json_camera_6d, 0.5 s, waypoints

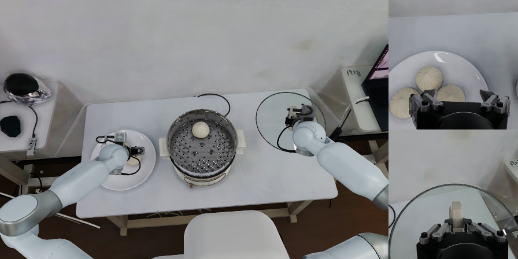R 398 -58 1247, 14 -28 95, 98 14 -10, 20. L -278 88 1400, 3 -2 100, 100 1 -3, 90. Camera 1390, -2 -47 -88
{"right": {"position": [0.398, -0.058, 1.247], "rotation": [0.104, -0.949, -0.299, 0.985, 0.140, -0.102], "gripper": 0.020}, "left": {"position": [-0.278, 0.088, 1.400], "rotation": [0.009, -1.000, -0.022, 1.000, 0.009, -0.025], "gripper": 0.090}}

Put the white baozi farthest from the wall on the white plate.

{"right": {"position": [0.398, -0.058, 1.247], "rotation": [0.104, -0.949, -0.299, 0.985, 0.140, -0.102], "gripper": 0.000}, "left": {"position": [-0.212, 0.025, 1.311], "rotation": [0.028, -0.999, -0.034, 0.999, 0.029, -0.038], "gripper": 0.090}}
